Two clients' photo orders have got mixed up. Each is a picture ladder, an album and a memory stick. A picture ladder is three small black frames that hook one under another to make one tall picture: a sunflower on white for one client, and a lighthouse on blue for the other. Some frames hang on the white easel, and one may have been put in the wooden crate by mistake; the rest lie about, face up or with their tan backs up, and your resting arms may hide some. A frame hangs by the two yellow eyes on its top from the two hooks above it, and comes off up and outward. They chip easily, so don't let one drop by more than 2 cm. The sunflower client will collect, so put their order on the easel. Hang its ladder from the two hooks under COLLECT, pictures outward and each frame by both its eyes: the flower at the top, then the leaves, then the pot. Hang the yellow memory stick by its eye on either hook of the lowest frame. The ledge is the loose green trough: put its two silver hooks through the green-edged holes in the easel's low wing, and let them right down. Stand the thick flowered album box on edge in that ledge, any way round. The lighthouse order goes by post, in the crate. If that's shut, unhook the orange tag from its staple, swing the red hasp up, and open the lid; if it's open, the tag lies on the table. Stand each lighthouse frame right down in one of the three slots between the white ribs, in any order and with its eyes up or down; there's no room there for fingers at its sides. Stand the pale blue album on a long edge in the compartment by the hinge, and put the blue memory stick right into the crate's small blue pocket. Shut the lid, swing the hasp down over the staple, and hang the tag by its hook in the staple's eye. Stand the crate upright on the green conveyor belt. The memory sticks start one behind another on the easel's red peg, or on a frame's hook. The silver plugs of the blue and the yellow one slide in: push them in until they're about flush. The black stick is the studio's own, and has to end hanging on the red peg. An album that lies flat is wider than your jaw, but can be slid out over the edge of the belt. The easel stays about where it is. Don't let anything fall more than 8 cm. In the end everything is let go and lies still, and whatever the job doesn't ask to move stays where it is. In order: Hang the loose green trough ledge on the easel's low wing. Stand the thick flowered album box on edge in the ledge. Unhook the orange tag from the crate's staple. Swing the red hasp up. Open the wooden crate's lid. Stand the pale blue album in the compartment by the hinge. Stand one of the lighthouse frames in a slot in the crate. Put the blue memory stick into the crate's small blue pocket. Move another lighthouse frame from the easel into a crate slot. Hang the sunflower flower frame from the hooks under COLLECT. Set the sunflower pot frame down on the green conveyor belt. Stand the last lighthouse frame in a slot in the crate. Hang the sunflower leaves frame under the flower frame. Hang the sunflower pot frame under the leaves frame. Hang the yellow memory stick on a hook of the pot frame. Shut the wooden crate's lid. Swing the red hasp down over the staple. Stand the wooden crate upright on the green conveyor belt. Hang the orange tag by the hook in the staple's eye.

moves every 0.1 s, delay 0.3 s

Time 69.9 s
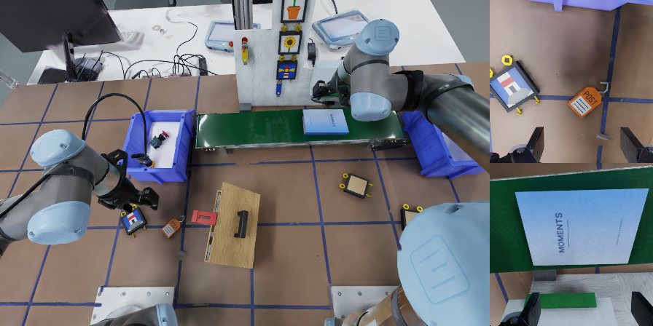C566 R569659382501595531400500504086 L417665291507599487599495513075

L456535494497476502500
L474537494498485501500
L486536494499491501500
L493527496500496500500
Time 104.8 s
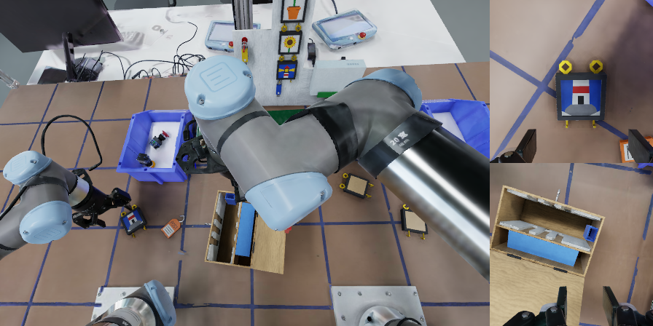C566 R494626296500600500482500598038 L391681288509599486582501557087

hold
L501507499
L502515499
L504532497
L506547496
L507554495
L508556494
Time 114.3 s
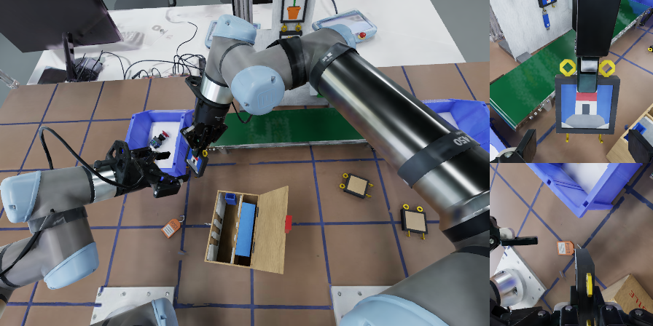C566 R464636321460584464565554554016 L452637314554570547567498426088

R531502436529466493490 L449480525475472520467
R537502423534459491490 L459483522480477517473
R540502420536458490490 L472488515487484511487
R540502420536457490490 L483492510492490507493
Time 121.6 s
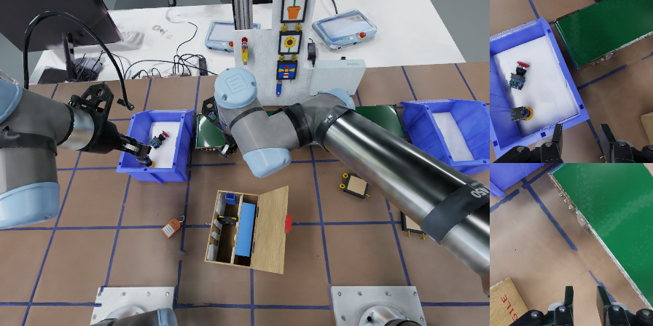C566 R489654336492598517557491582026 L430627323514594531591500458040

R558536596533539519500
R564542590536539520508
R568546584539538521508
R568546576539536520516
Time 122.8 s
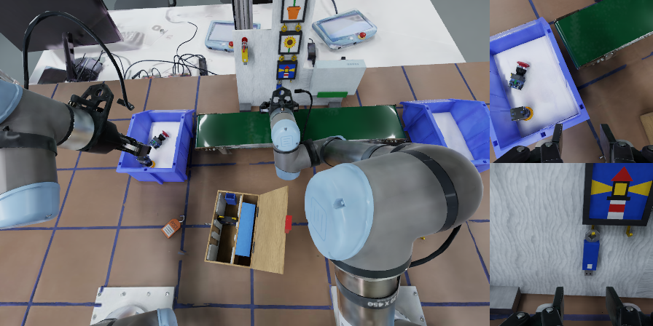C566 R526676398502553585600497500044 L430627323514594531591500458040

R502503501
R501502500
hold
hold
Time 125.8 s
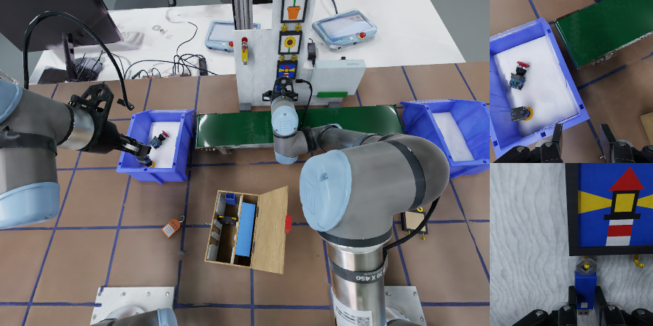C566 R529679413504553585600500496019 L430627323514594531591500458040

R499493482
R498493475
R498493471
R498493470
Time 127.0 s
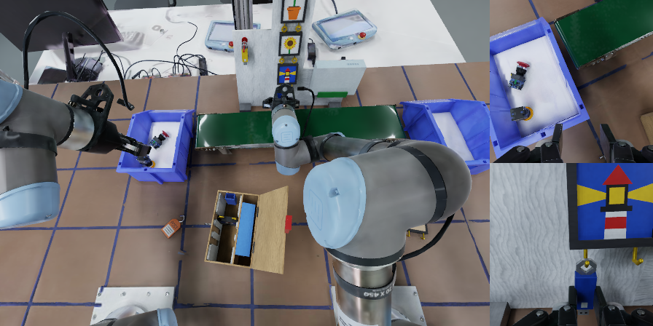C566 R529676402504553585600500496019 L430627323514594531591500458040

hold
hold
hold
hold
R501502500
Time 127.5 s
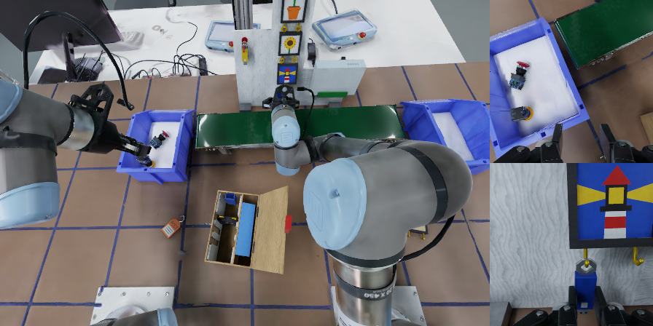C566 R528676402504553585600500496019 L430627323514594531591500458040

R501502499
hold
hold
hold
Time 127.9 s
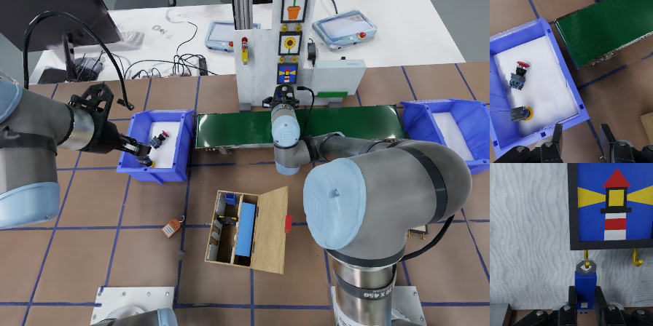C566 R528676402504553585600500496019 L430627323514594531591500458040

R500502502497500500490
R500502506495500500490
R500503510493500500490
R500501513492500500490
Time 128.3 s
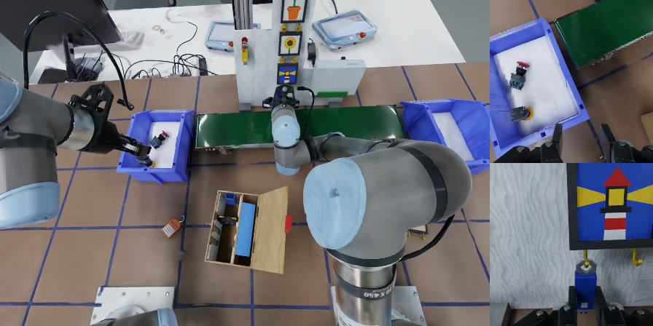C566 R528676402504553585600500496019 L430627323514594531591500458040

R500501514491500500490
R500501514490500500490
R500501514490500500490
R500501514489500501490
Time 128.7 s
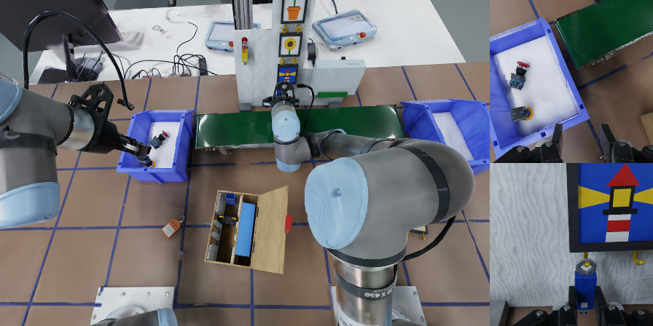C566 R529678404504557582600499496019 L430627323514594531591500458040

R500500513490500501490
R500500512491500501490
R500499511492500500490
R500499510494500500490
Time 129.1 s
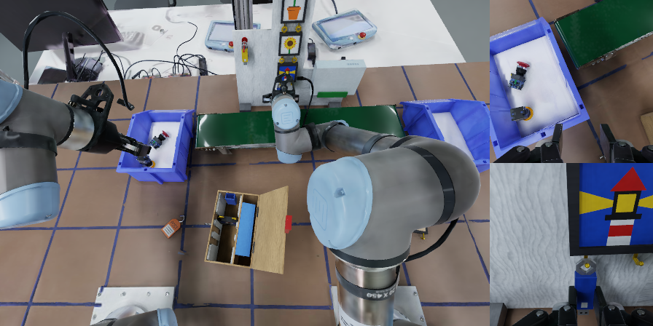C566 R529678407503564577600499496019 L430627323514594531591500458040

R500498507496500500490
R500498505
R499498503
R499498502
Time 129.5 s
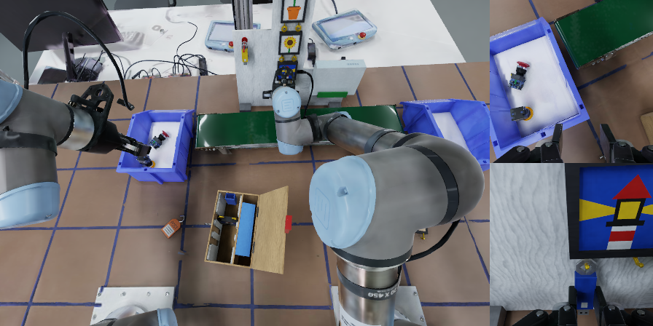C566 R529679410503569572600499496019 L430627323514594531591500458040

R499498502
R499498501
hold
hold
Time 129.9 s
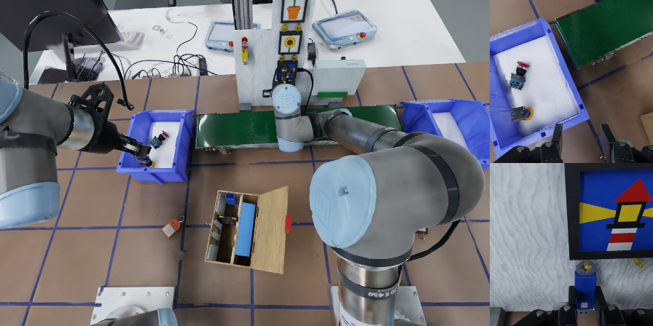C566 R529679410503571571600499496019 L430627323514594531591500458040

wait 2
R500500499499500500490
hold
R500499499498500500490
R500498499
R500497499497500500490
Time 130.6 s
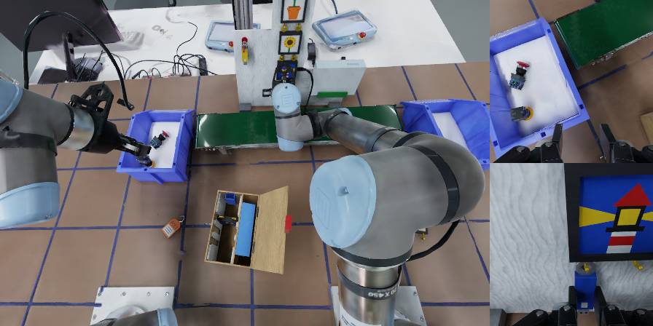C566 R529678411503571571600499496019 L430627323514594531591500458040

R500497499
R500497499497500500490
R501498499
R501498499497500500490
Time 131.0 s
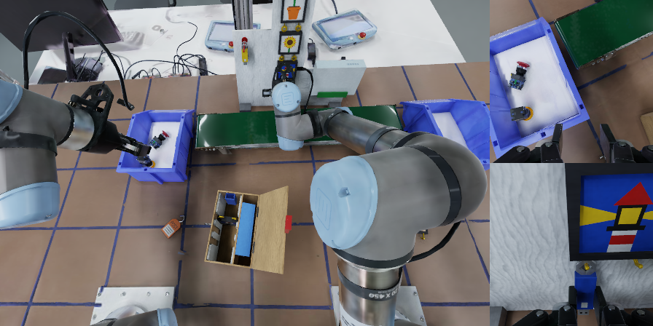C566 R529678410503572569600499496019 L430627323514594531591500458040

R501498499
R501498499497500500490
R501498499
R501498499497500500490
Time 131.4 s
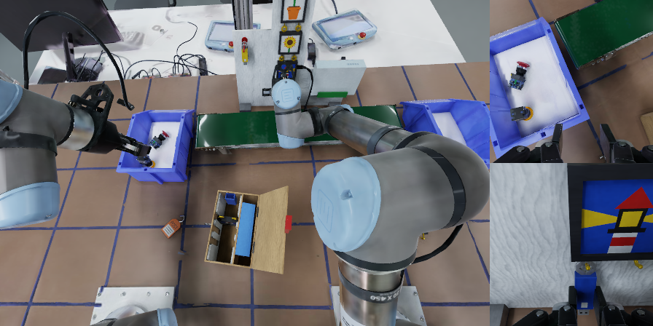C566 R528678410503574567600499496019 L430627323514594531591500458040

R501498499
R501499499497500500490
R501499498497500500490
R501498498497500500490
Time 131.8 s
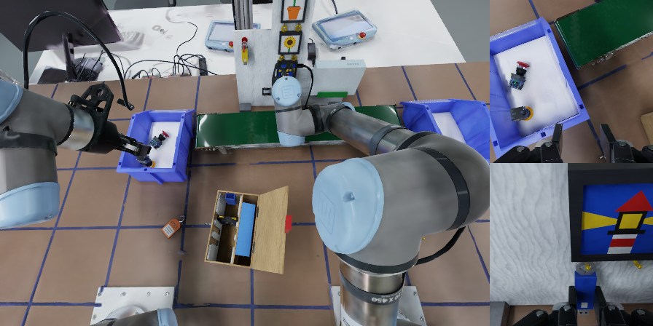C566 R528677409503575566600499496019 L430627323514594531591500458040

R501498498497500500490
R501498498497500500490
R501498498497500500490
R502498498497500500490
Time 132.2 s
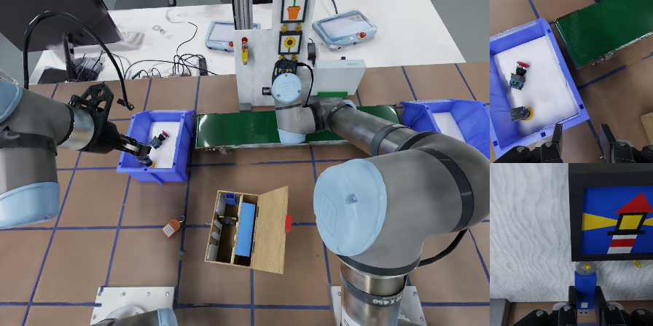C566 R528677409503577564600499497019 L430627323514594531591500458040

R502498498497500500490
R502498499
hold
R501498498
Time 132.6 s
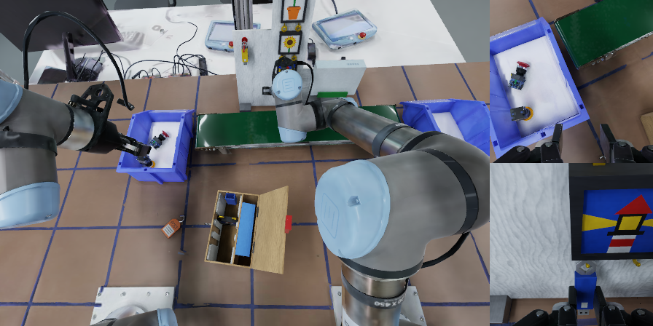C566 R528676408503579561600499497019 L430627323514594531591500458040

R501497496
R501497492
R501497487
R500498489
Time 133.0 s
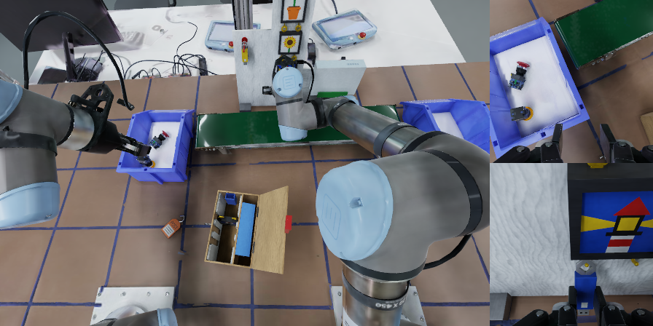C566 R528676408503580560600499497019 L430627323514594531591500458040

R500499492
R500500495
R500500498
hold
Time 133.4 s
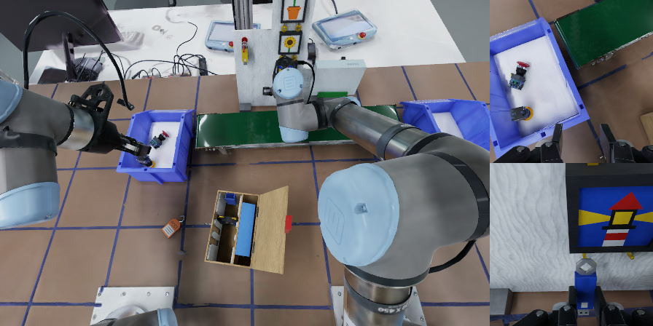C566 R529675406503580560600499497019 L430627323514594531591500458040

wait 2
R503500493502499501490
R506499486505498501490
R512495468510496501490
R519492453516494501490
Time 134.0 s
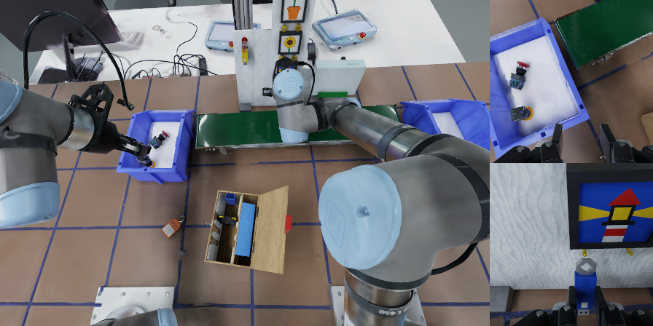C566 R529675405503580560600499497019 L430627323514594531591500458040

R525489434522491502490
R531487420526489502490
R533485411529487502490
R535483406530487502490
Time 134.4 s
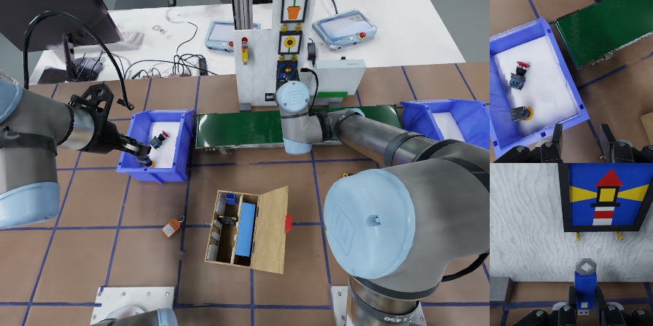C566 R531674398500575566600500500019 L430627323514594531591500458040

R531485414527488501490
R528487423524490501490
R521499441519492501490
R515511457514494501490
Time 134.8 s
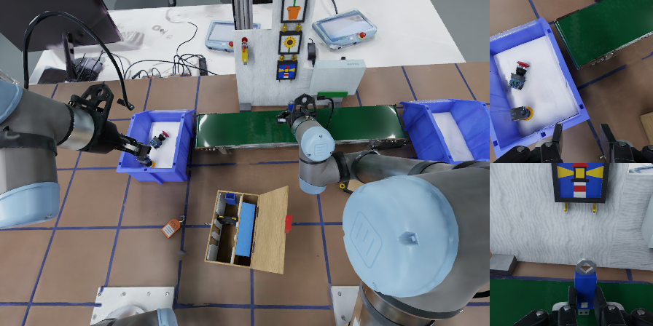C566 R538671379492558581600501510019 L430627323514594531591500458040

R509523473508496500490
R505530484505498500490
R503528492
R502524496
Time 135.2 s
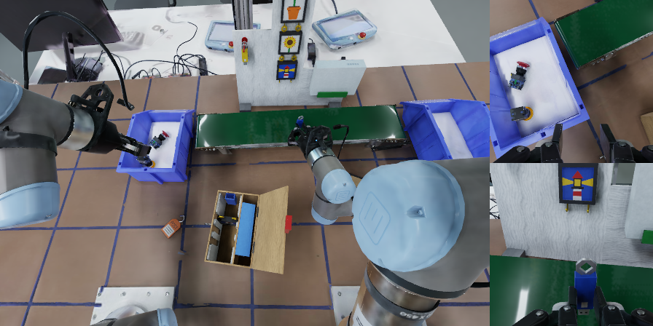C566 R543670363485543589599499517019 L430627323514594531591500458040

R501520498
R501517499
R501514500
R501512501
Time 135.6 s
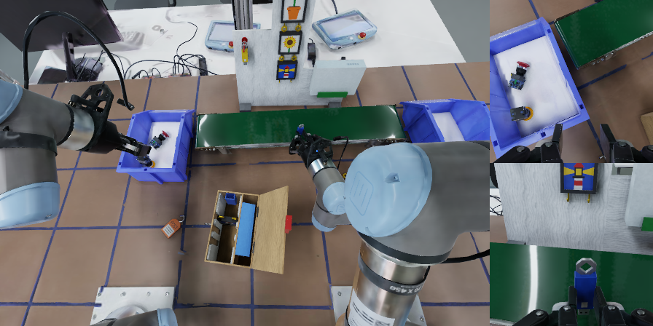C566 R544676360484540590598499518019 L430627323514594531591500458040

R501511501
R501510501
R500507501
R500505501
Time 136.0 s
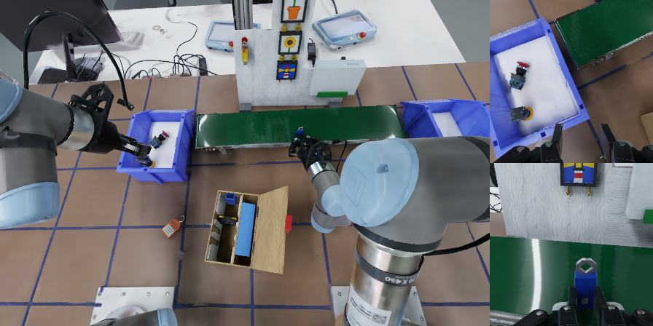C566 R544679360484540590598499518019 L430627323514594531591500458040

R500504501
R500503501
R500503501
R500502501
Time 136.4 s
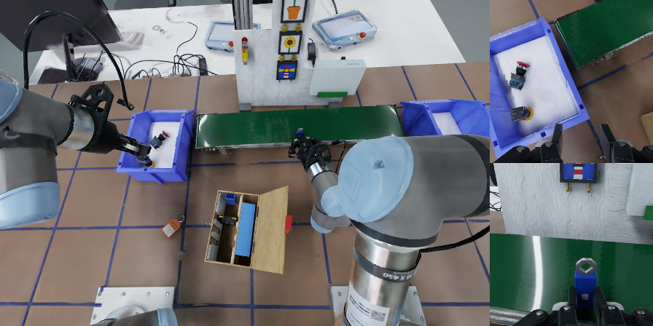C566 R544681360484540590598499518019 L430627323514594531591500458040

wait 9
R500494499 L507499503499496499500
R500487499 L514499507498493499500
R495477500499495500490 L533499516496484499500
R489467500500491500490 L549498525494477498500
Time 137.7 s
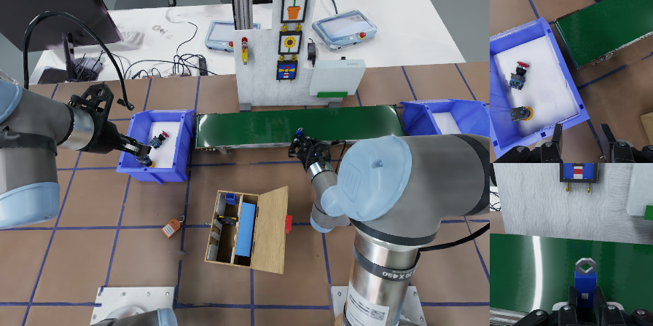C566 R544681360484540590598499518019 L430627323514594531591500458040

R475460501500481500490 L568498534492468498500
R463456502500472501490 L583498541490461497500
R448449502501461501490 L593498545489457497500
R437443502501452501490 L599498547488454497500
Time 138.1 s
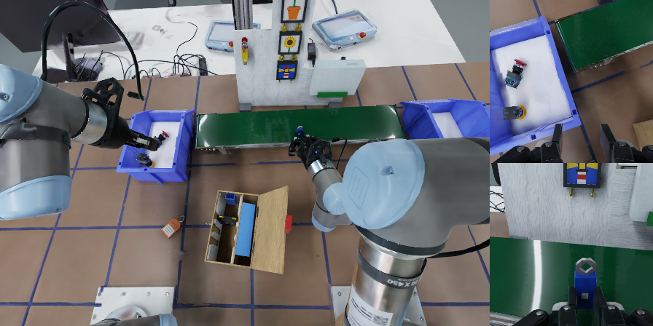C566 R543677360481541589598499521019 L436627326512595529595498469040

R434441502501449501490 L601498548488453497500
R435441501502449502490 L603498548488453497500
R447449500502458502490 L603499548488453497500
R458458500502467502490 L604499548488452497500
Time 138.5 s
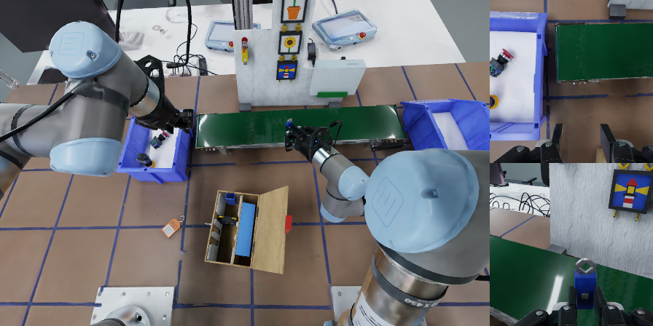C566 R532667362456541580587499549019 L457626337505597523600494503040

R473470499501478502490 L603499548488453497500
R484480500501487501490 L603499547488453497500
R492488500501493500490 L593500542489457498500
R497493500501497500490 L584501538490461498500
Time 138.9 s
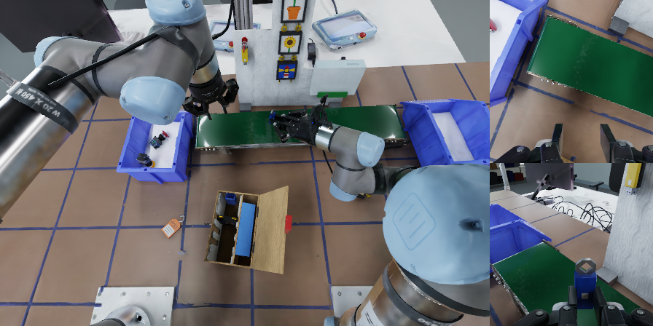C566 R518655362430540559564500577019 L482626348500599514591494542040

R499495500 L566508529492470498500
R500496499 L550516521494477499500
R500497500 L532523513496485499500
R500498500 L519528508497491500500
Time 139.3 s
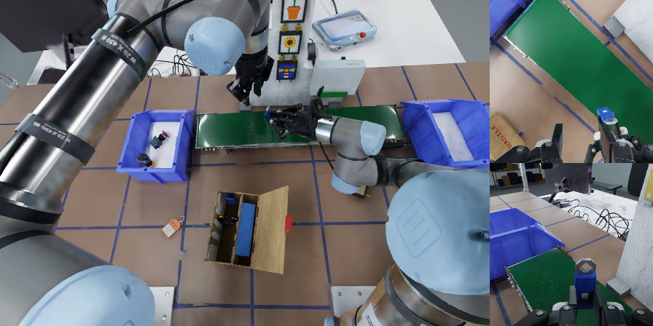C566 R515652362425539553557500582019 L504625359499600504570498572040

L511523504498495500500
L506516502
L503510501
L502506501
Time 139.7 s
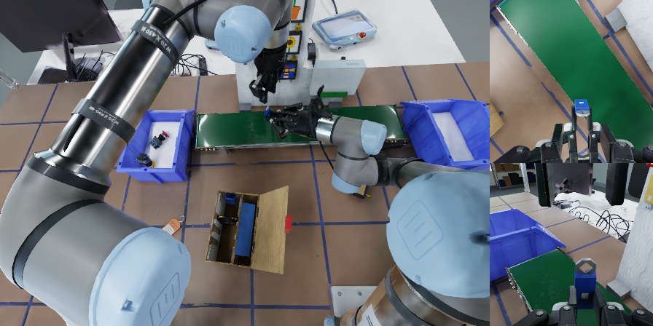C566 R515651362425539553557499582019 L514630363499600500558500582040

L501504500
L501502500
hold
hold
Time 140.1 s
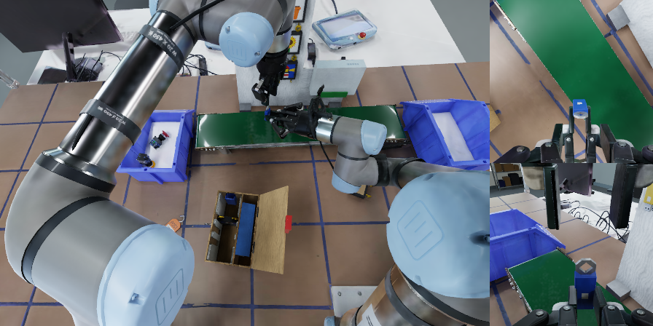C566 R515651362425539553557499582019 L514632363499600499557501582040

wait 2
L500505500
L500512501
L500521501
L500527501
L500529500
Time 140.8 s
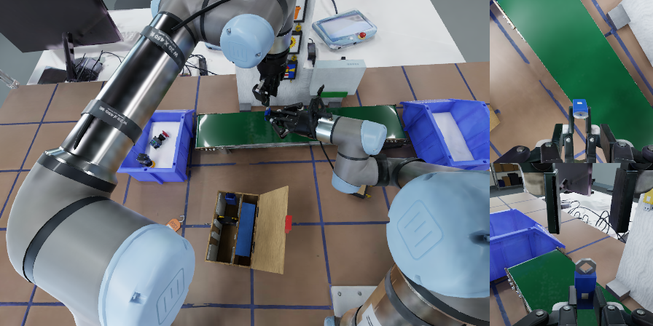C566 R515651363425539553557499582019 L515633363499600499556501583040

L500528500
L500523500
L500517500
L500510500
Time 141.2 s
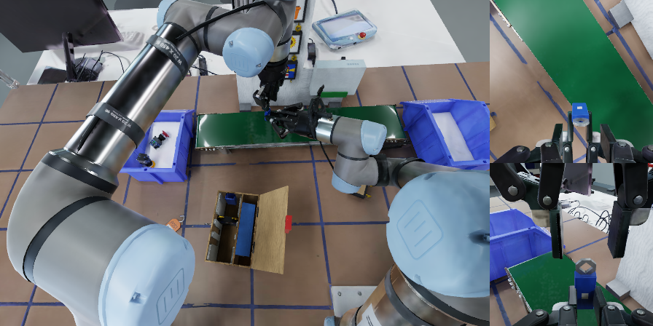C566 R515651363425539553557499582019 L515640363499600499556501583040

L500505500
L500502500501501500466
L500500500501501500466
L500499500501501500466
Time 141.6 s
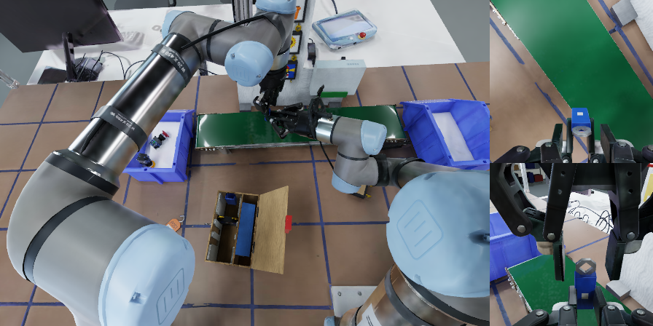C566 R515651362425539553557499582019 L515645363499600499556501583040

L499498500
L499498500500500500480
L500499500500500500488
L500499500500500500488
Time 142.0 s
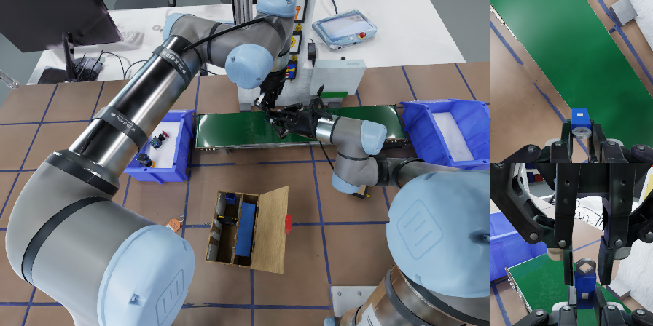C566 R515651362425539553557499582019 L515645363499600500557501582022

L500499500500500500488
R500500500500500500525
R500500500500500500525
R501500500500500500525
R501500500500500500525
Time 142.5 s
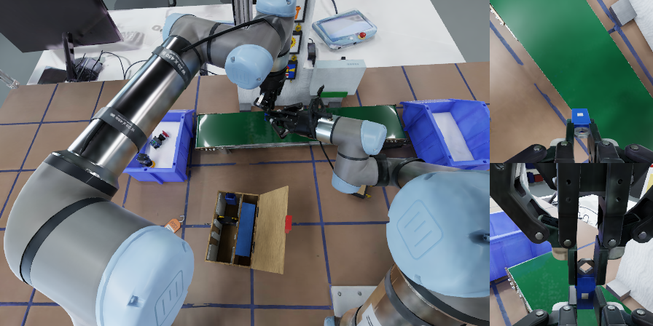C566 R515651362425539553557499582019 L515645363499600500557501582018

R507497495500500500519
R513493491
R527486482
R538480475
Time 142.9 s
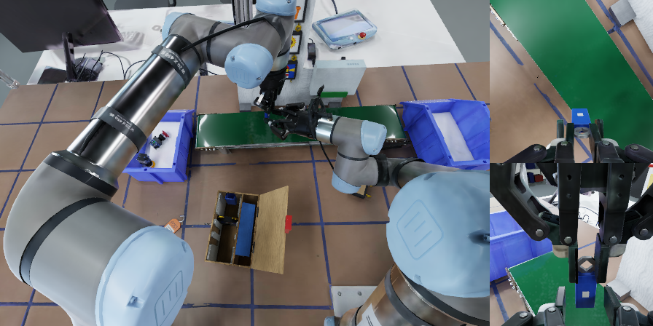C566 R515651362425539553557499582042 L515645363499600500557501582018

R540479474
R538480475
R527485482 L497501493500503500490
R517490488 L493501487500506500490
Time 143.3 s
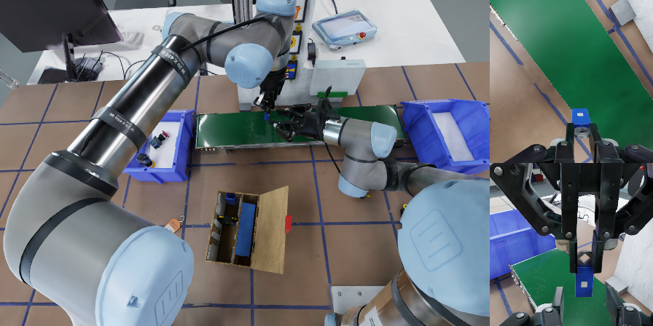C566 R520649359425539553557499582044 L515645363499600500557501582018

R509495494 L485500470500515500490
R505497497 L478498456500522500490
R502499499 L469498438500531500490
L462498424500538500490
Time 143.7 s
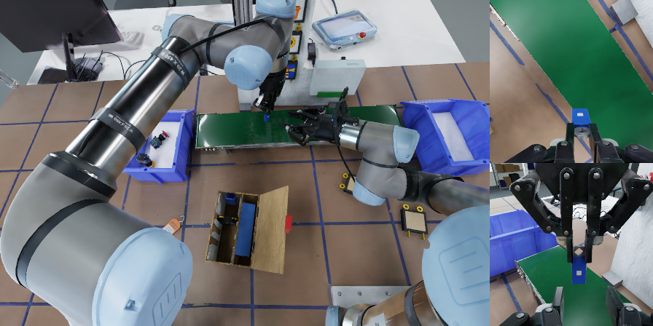C566 R527645354425539553557499582044 L514645362499600500559501581018

L457498414500543500490
R498501501 L454498408500546500490
R499503508500504500500 L453499406500547500490
R500505516500508500500 L452499404500548499490
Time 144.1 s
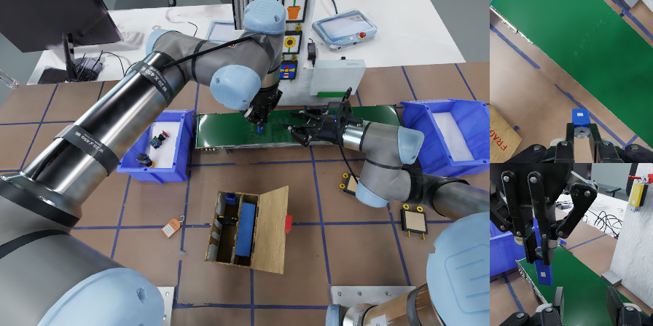C566 R528644353425539553557499582044 L508645348499600499576501565018

R502510534501518501511 L453499407501546499490
R504514549501527501511 L455499410501545499490
R506519568502538502522 L461502422501539500490
R508522583503547502522 L467506433500533500490
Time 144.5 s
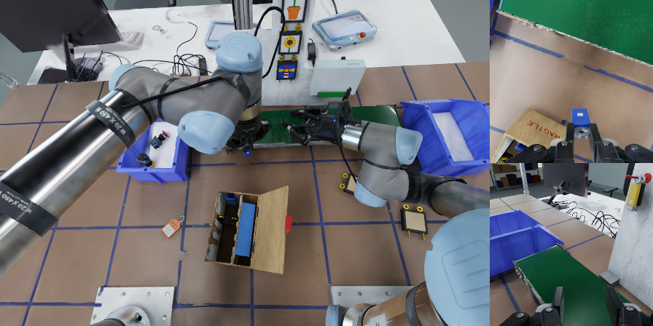C566 R528645354426539555559499580044 L496644326499600500595501531018

R509524592504553503524 L476517451500524500490
R510525597505557503521 L483527466500517500490
R510524592505554503521 L489532480500510500490
R509523586505551503518 L494534489500506500490
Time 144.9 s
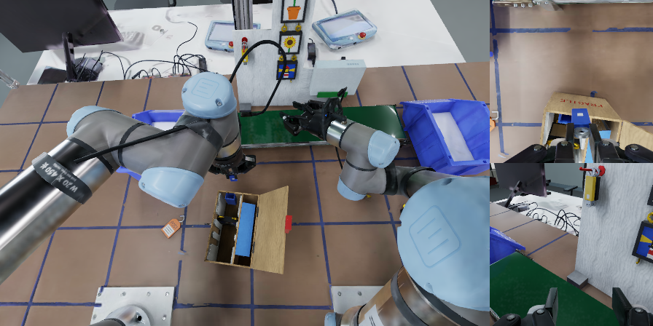C566 R530650369444539574579498561059 L487644307500600500600500498018

R507519568504542503514 L497525495500503500490
R505515553504533502511 L498517498
R503511534502522501505 L499510499
R501507520502513501500 L499506500
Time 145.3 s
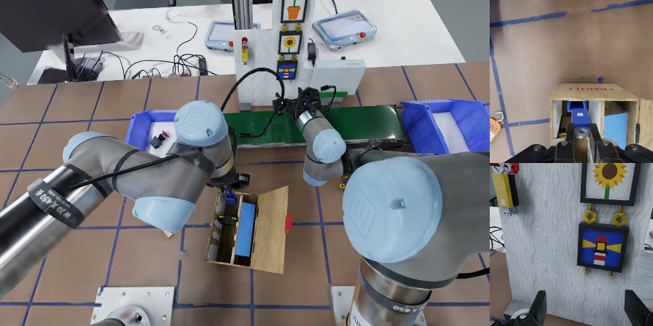C566 R533656392482535592598498520079 L483651300500600500599500487018

R501504510501507500500 L500503500
R500502505500503500500
R500502502
hold
